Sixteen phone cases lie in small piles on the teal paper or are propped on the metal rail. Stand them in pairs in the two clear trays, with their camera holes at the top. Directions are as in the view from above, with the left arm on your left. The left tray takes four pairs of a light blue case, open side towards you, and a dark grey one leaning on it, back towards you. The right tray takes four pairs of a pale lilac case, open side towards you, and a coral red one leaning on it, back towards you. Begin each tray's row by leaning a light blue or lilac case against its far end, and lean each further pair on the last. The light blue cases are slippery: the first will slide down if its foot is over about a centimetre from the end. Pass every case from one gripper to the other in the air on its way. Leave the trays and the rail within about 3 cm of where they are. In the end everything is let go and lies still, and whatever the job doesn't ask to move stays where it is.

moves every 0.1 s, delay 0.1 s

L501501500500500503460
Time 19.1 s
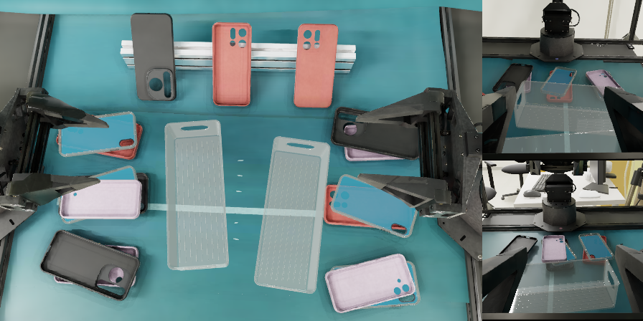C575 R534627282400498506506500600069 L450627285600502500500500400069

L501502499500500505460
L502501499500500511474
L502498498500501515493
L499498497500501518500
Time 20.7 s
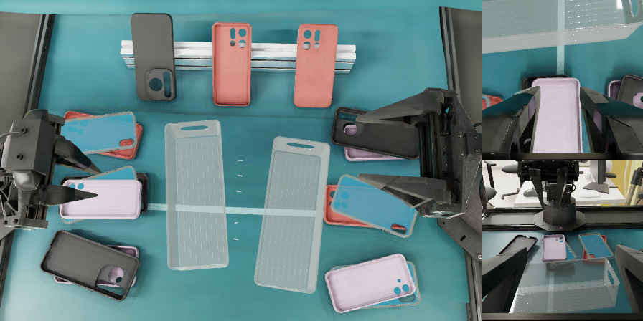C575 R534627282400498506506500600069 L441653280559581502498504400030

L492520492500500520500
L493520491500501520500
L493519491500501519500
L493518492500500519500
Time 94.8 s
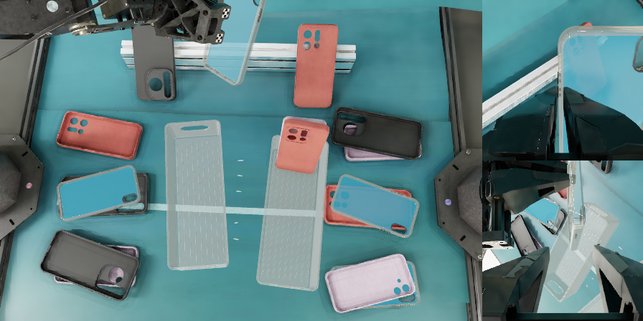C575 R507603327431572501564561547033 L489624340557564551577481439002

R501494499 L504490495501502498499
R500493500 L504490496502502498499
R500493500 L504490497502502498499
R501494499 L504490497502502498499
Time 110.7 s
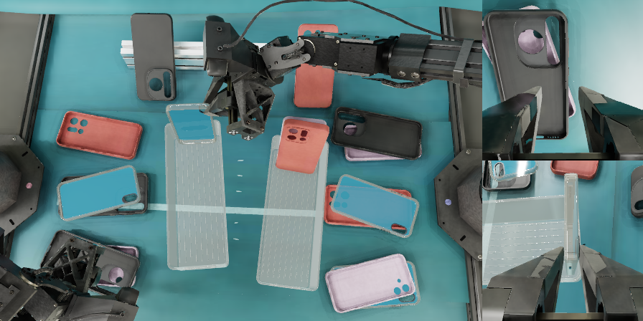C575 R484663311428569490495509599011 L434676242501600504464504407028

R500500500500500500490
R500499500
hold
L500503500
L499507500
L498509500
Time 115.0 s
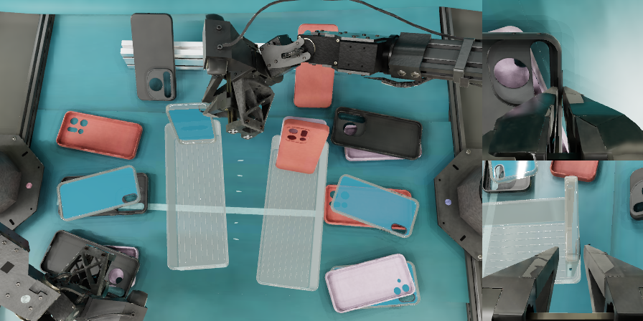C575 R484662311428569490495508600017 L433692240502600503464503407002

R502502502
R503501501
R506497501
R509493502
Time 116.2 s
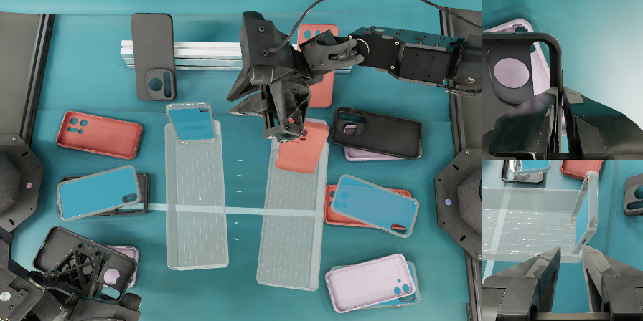C575 R496649305425566494488495599016 L434680240504600501460503408002

R515497462512492502519 L531471501494507490499
R514497463512493502510 L532473500493507489499
R514497462512492502500 L534472500492507489499
R514497462513492502500 L535471500492508489499
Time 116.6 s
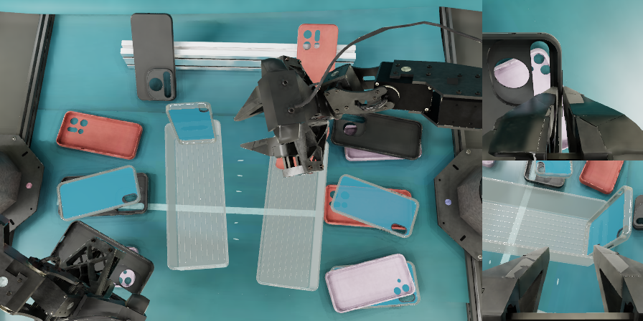C575 R500645293423564497480480596034 L443672240513599494451501413002

R513498463512492501500 L534472501493507489499
R513497462513491502500 L534471501492507488499
R514498462514491502500 L534470500492508488499
R513498464514491502500 L534471500492506489499
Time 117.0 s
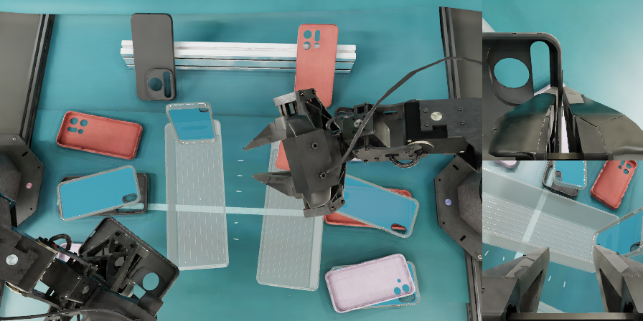C575 R505642281420560500473465590034 L453664241523596485441501419002

R513498463515491502500 L534470500492506489499
R513498463515491501500 L535471500492507489499
R512499464515491501500 L534472500492507489499
R512499464515491501500 L534474501493507490499
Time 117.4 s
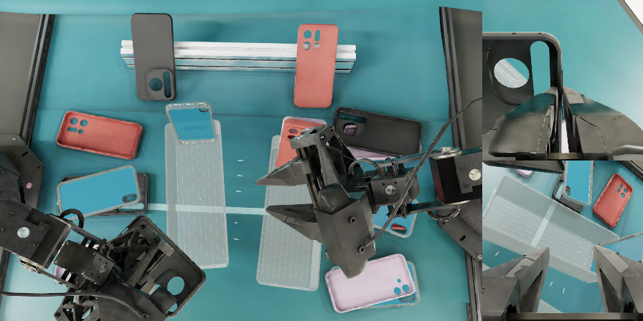C575 R509638270417556501467450580034 L463655240532591474432502426002

R513499463515491501500 L535473501492507489499
R512499464515492502500 L534474501492507490499
R510498468513492502500 L532476501493505491499
R507497473511494502500 L527479501494504492499
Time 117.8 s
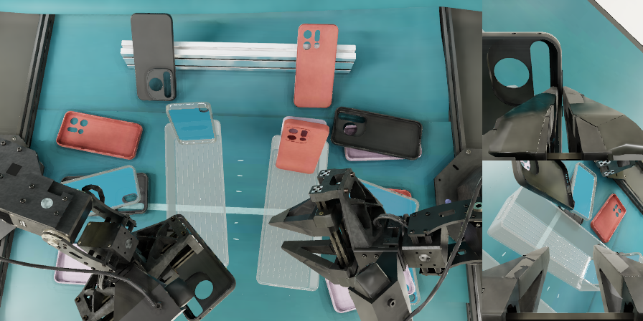C575 R513636259416554502462437568034 L474648241538585463425505434002

R505498477509495501500 L522482500495504493499
R504498481508496501500 L519485501495503495499
R503501484506497501500 L516487501496502496499
R501503487505498500500 L513489502497501497499
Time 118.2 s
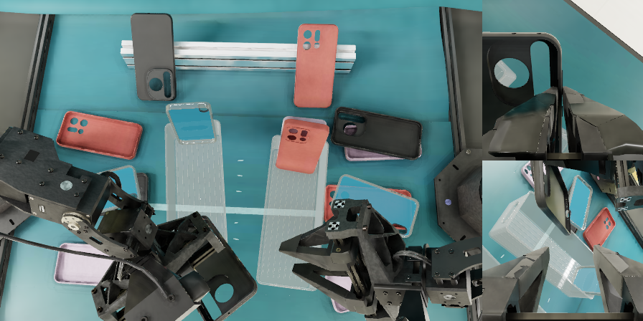C575 R516633253414551502460430559034 L480643241541580457421507439002

R500504488504498500500 L511490501497501497499
R500505489504498499500 L511490502497501497499
R500504489504498500500 L511491502497500497499
R500504488504498500500 L511491502497500497499
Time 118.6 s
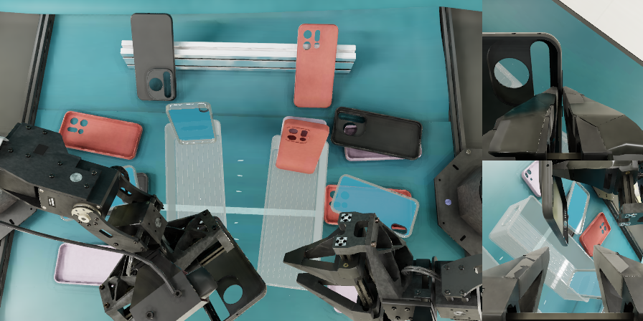C575 R517632250413550502460427556034 L482641241542578454420508441002

R500504488504498500500 L511490502497501497499
R499505491503498499500 L508491501498500497499
R499506494503499499500 L506494502
R498506495 L505494501
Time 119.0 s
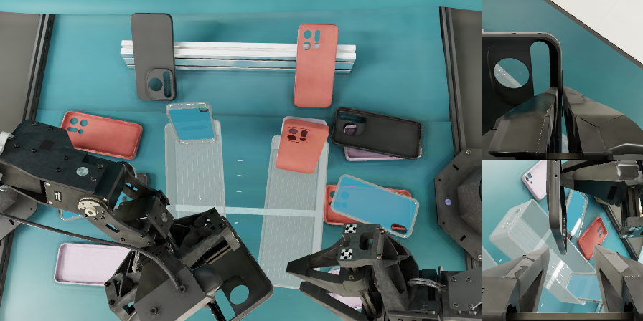C575 R517631248413549502459426553034 L484640241543577452419508442002

R498507496 L504495501
R498508496 L504495502
R498508496 L504495501
R498507495 L504495501
R498507496 L504495501
R498507495 L504495501
R498508496 L504495501
R498507496 L504495501
R498507496 L504495501
R498508496 L504496501
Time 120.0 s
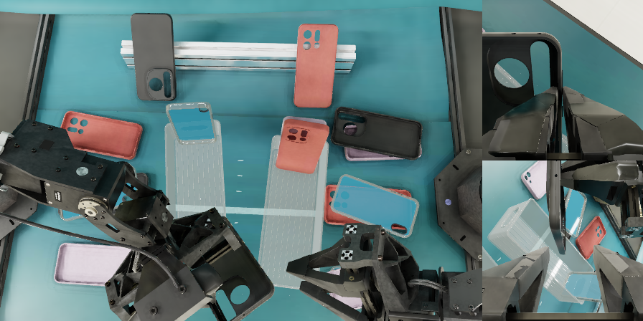C575 R517631248413549503460425553034 L484640241543576452419509441002

R498507495 L503497502
R498507495 L502499501
R498508496
R498507495
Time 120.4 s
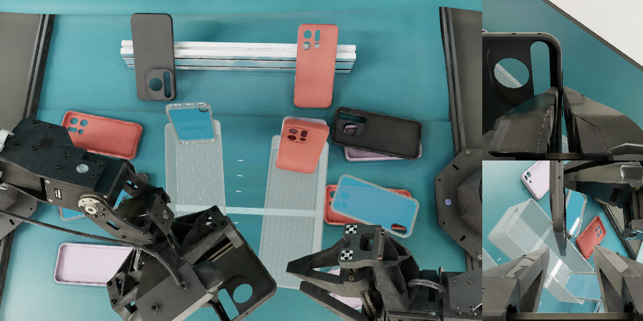C575 R517631248413549503460425553034 L485639241544576452420509441002

R498507495
R498507496
R498507495
R498507496
R498507495
R498507496
R498507496
R498507495
R495510494
R492515494
R489518493
R487519493502500500500
R487518495
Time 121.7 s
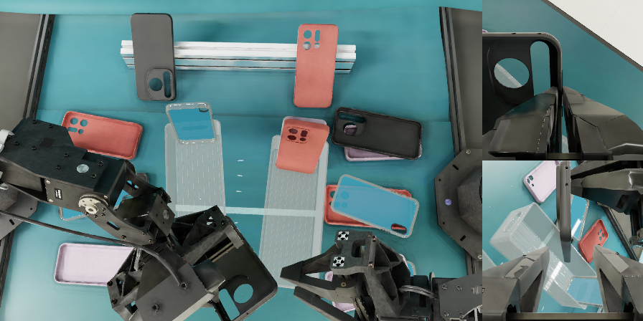C575 R515634246413549502460425553034 L485639241544576452420509441002

R488516497503500499500
R489515499503500498500
R489513500
R490512499
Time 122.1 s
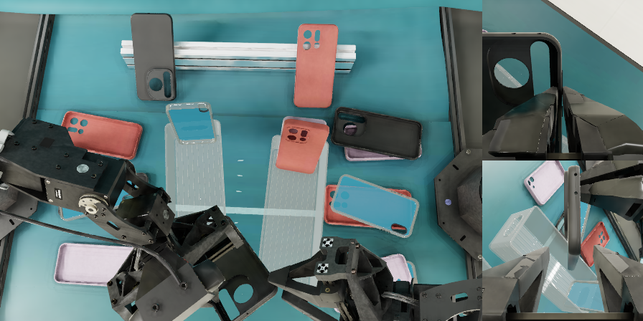C575 R512637246413549503459424551034 L485639241544576452420509441002

R490511500
R490511499
R492510499
R494508500
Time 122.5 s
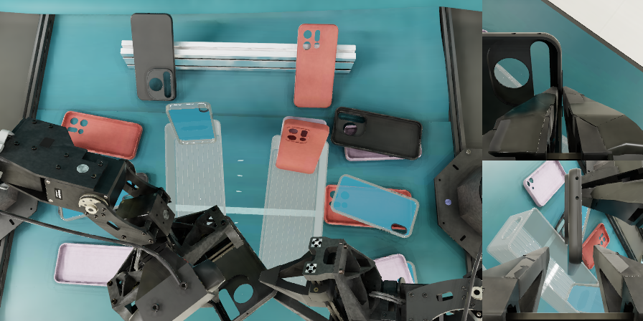C575 R510638246413549503459424551034 L485639241544576452420509441002

R497507499
R497506499501500500466
R497506499501500500466
R498507499501500499481
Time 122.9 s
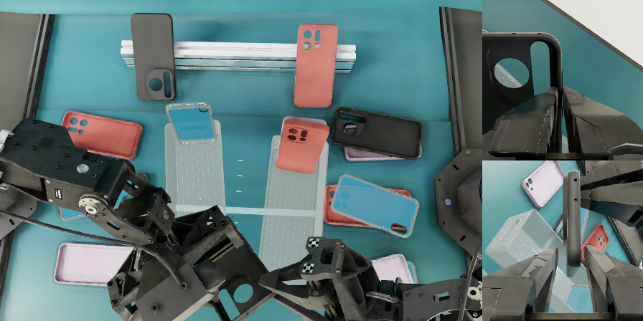C575 R509638246412548503460424551015 L485639241544576452420509441002

R498508499501500499491
R498509499501500498492
R498508500501500499492
R498509499
R498508499
R498508499
R498508499
R498508499
R498508499
R498508499
R498508499
R498508499
R498507500
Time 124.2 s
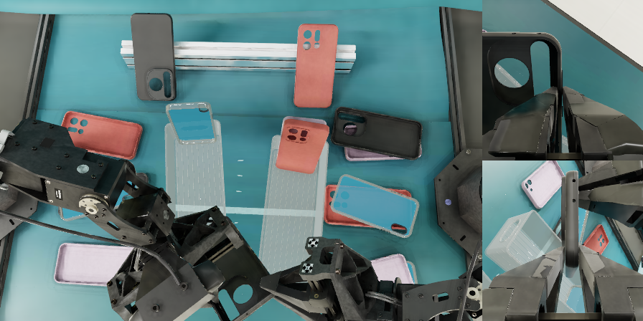C575 R509638246412548503460424551009 L485639241544576452420509441002

R499505500
R499506500
R499506500
R499506500
R499506500 L501500501500500500528
R499506500 L501500501500500500528
R500505500 L501500501500500500519
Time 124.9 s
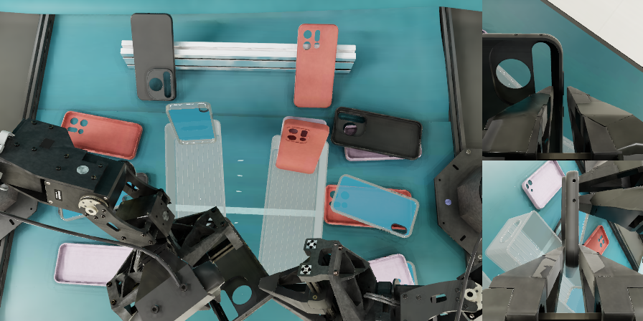C575 R509639246412548503460424551009 L485639241544576452420509441017

R500503501
R501503501
R501503501
R500502501
R500503501
R501503501
R501503501 L498496503
R501502501 L495491505
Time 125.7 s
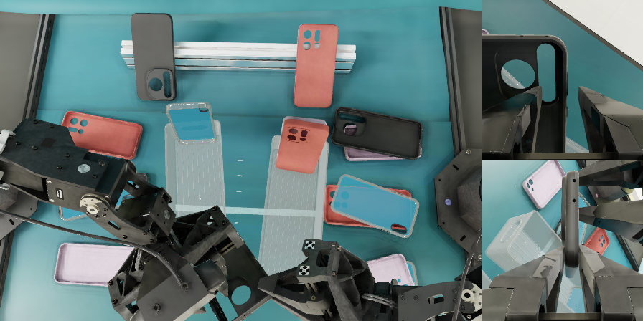C575 R508639246412548503459424550009 L485639241544576452420509441028

R501503501 L489484511
R501502501 L484477515500498500500
R499503506498502498492 L477484517501495502500
R497503512495503497492 L473498516503491506500
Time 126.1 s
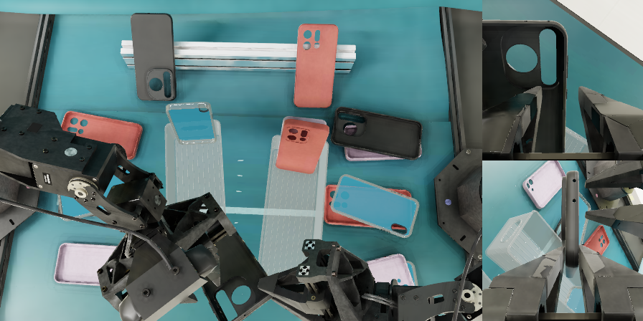C575 R508639246413549503459424551009 L482635245543577453420508440028

R492502522491506497492 L469516513505488510500
R489500530487508496492 L468527510506487511500
R491498525489506497492 L474524504505491508500
R490495526487507497492 L474525503505491509500
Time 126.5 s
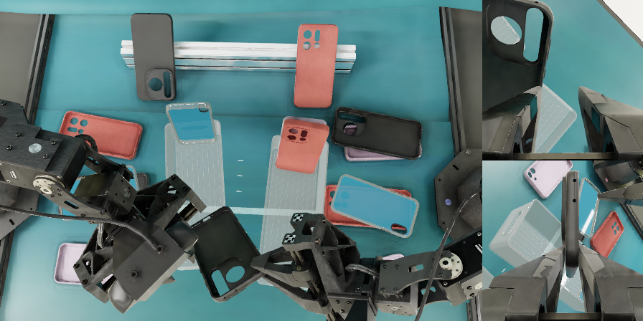C575 R506642253416554504459432561009 L474639250541583463430503428028

R489493528485507497492 L472527505505489510500
R490493524487506498492 L476523504504492508500
R489493527486507498492 L474525504505491508500
R488494527484507498492 L471528506506489510500
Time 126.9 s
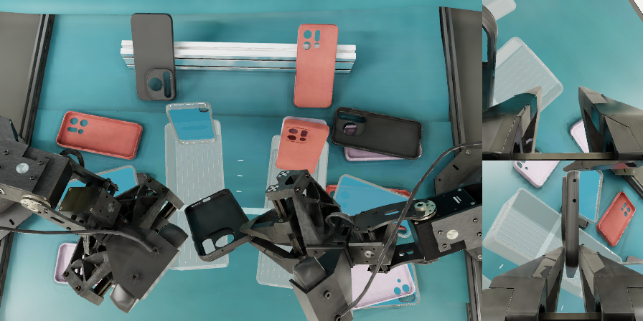C575 R503641261419558503462444573009 L467647252536589472440499420028

R489495523486507498492 L476524504505492508500
R488496526485508497492 L474526505505492509500
R487497526484507496492 L471529507506489511500
R489498523487506497492 L475524505505491509500
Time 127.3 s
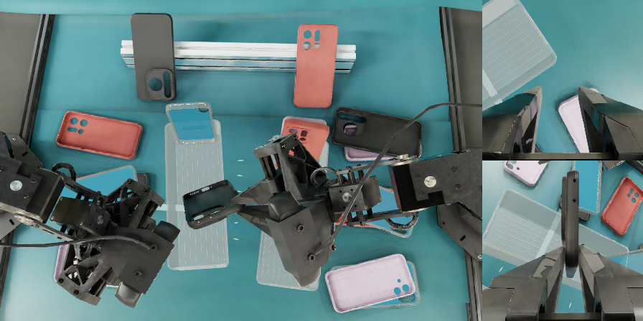C575 R499640269421562499467458584009 L460655254529594481453497412028

R488498527486508497492 L474525505505491509500
R487498527484508496492 L471529507506489510500
R489497523487506497492 L474525507505492509500
R488496527486507497492 L473526506506492510500
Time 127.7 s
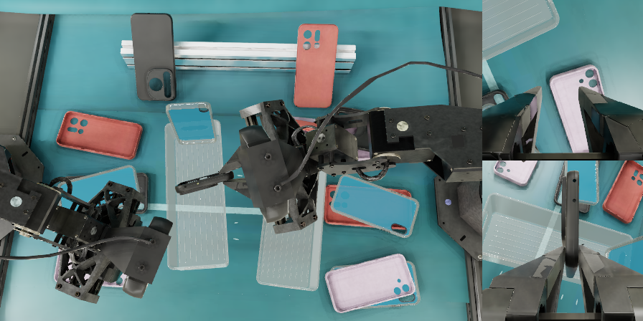C575 R495639278424565496473474593009 L453663256521597490466497406028

R486497528484508496492 L470530508506489511500
R489497522487506497492 L474527506506492510500
R488497527487507497492 L473529507506492511500
R486496529485507497492 L471531509506490512500
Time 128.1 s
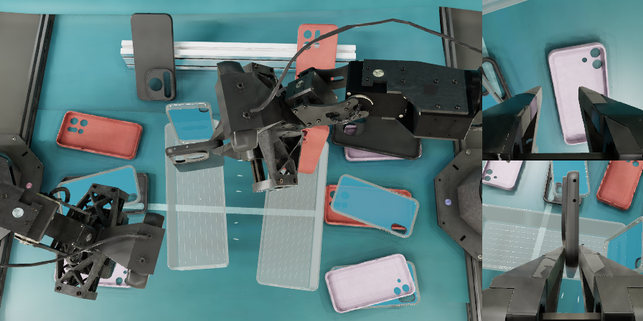C575 R491638287427568493482491598009 L446670258512599496479499402028

R489496522488505498492 L475526507505493510500
R490497525488506498492 L480521506505495507500
R488498525486506498492 L482518505505496507500
R489506523488505498492 L485515503504498505500
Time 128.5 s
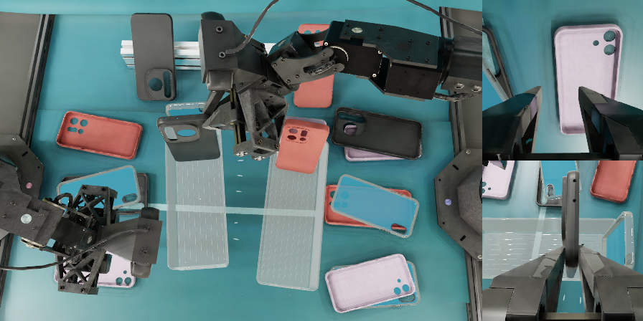C575 R487638296430570488490507599009 L441676260503600501489501401028

R492512521492504499492 L489511502503500504500
R495519512496501501492 L492508502502501503500
R497520506 L493507502502501502500
R499516503 L492506502502501502500
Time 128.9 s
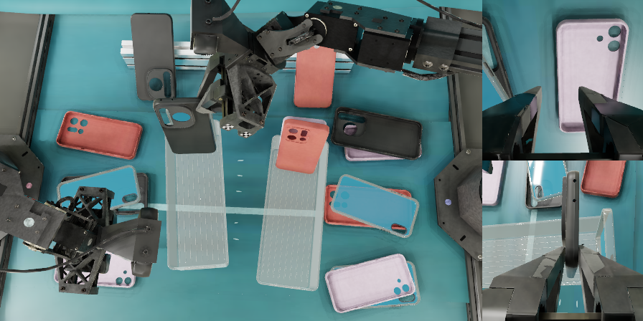C575 R484643303430570485495516599009 L439678260501600502491502400028

R501517502 L493506502502501502500
R501516503 L492506502502501502500
R501515502 L492506502502501502500
R501512502 L492506502502501502500
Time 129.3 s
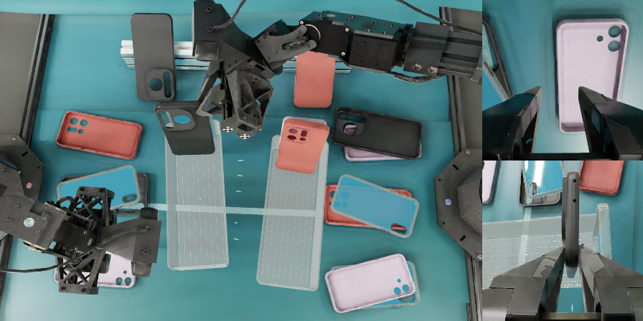C575 R483648305430569485494516599009 L439678260501600502491502400028

R501510501 L493506502502501502500
R502508500 L493506502
R502507499 L493506502502501502500
R502507500 L493506502502501502500
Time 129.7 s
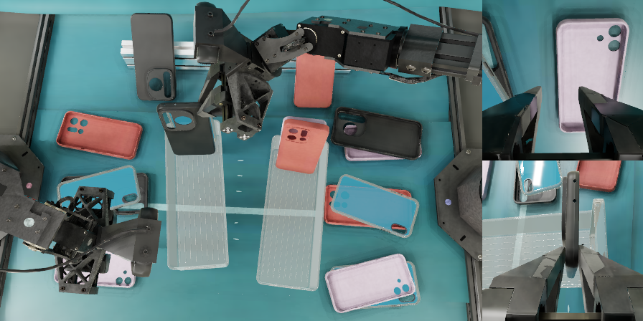C575 R483652306430569485494516599009 L439678260501600502491502400028

R501507501 L492506502502501502500
R501506501 L494505501
R502503499 L495504501
R502502498 L495504501
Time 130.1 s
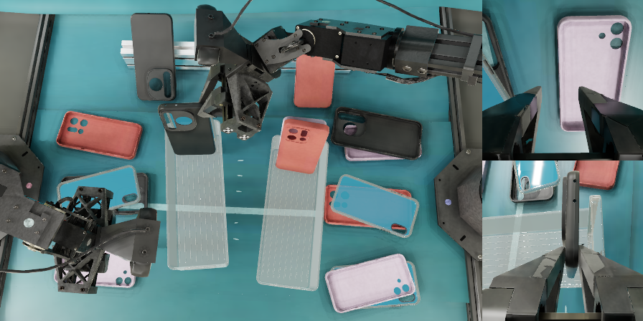C575 R483654306430569485495516599009 L439679260500600503491503400028

R502501498 L495504501
R502502497 L496504501
R502501499 L496504501
R502501497 L496504501
R502500499 L496504501
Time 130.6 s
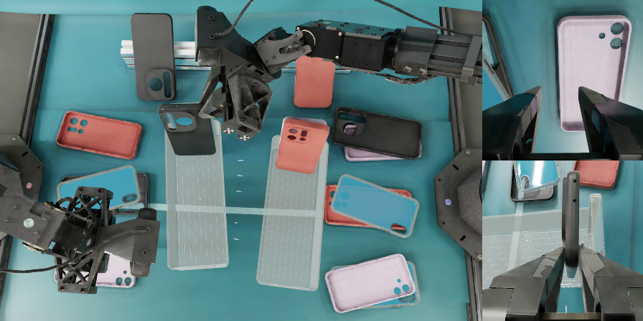C575 R483654306430569484494516598009 L439679260500600503491503400028

L496504501
R501499498 L496503501
L497503500
L497503501
R501498498 L497502501
R501498499 L497502500
L497503500
L497502501
L497502501
L497502500
L497502501
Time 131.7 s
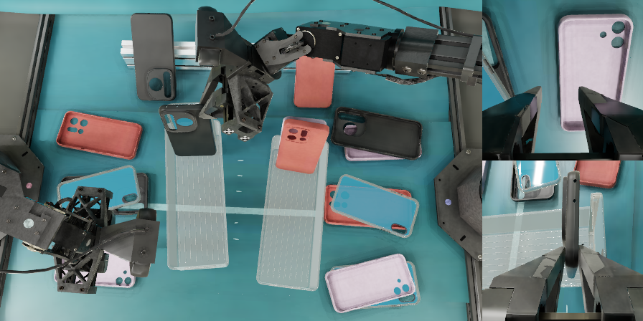C575 R483654306430569484494517598009 L438679260500600503491503400028

L498502501
R500498500 L497502500
L497502500
R501498500 L497503501
R501498500 L497502501
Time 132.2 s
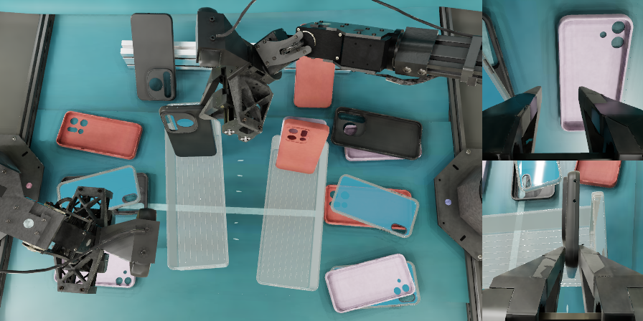C575 R484655306430569484494517598009 L438679261500600503491503400028

L497502500
L497502501
R500498501 L497503501
R500498504 L497502501
R501498506499500500492 L497502500
R500497509 L497503500
R499499509 L498502501
R497500509 L497503501
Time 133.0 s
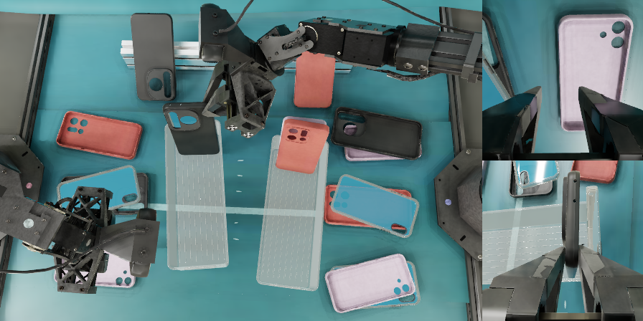C575 R485655307430570483494518598009 L438679261500600503491503400028

R496501508 L497502501
R496503507 L498502501
R496504504 L497502501
R496505503 L498502501
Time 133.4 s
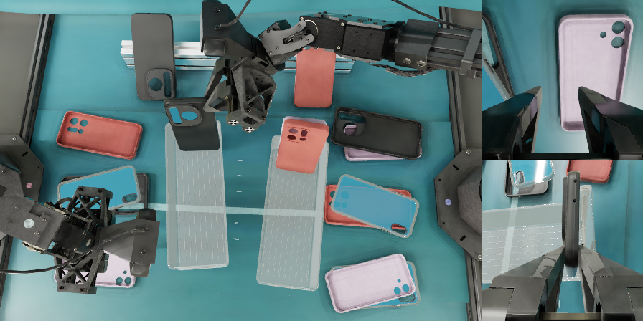C575 R485655309430569483494518598009 L438679261500600503491503400028

R496505502 L497503501
R496505502 L497502501
R497507502 L497502501
R498508501 L497502501
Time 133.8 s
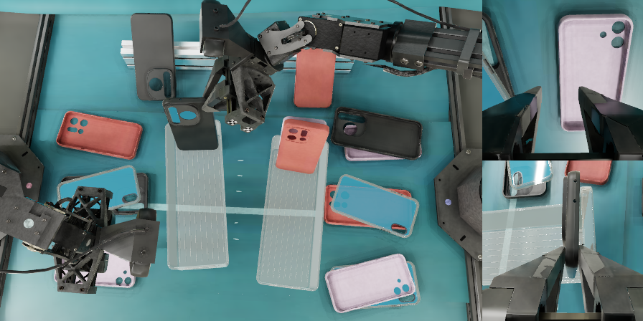C575 R484656310429569483494518598009 L438679261500600503491503400028

R499509501 L497502501
R499510501 L497502501
R499510501 L498502500
R500511501 L498502500
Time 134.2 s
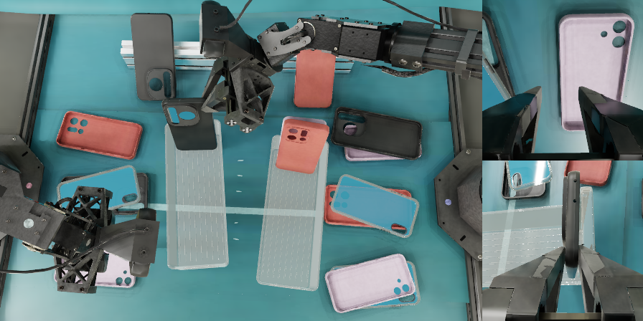C575 R484657310429568483494518598009 L438679261500600503490503401028

R500511501 L498502500
R499511500 L498502500
R500511501 L498502500
R500511501 L498502500
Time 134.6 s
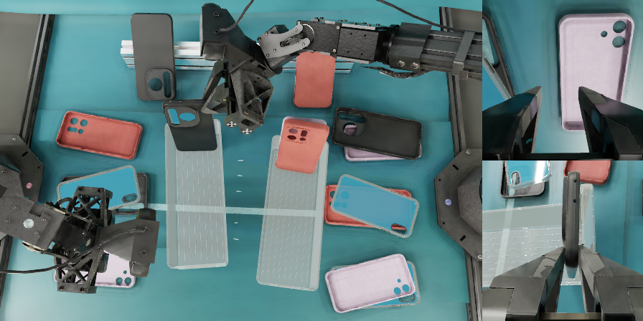C575 R484658310429568483494518598009 L438679261500600503490503401028

R500512501 L498502500
R500513500 L498501500
R500500500500500500492
R500500500
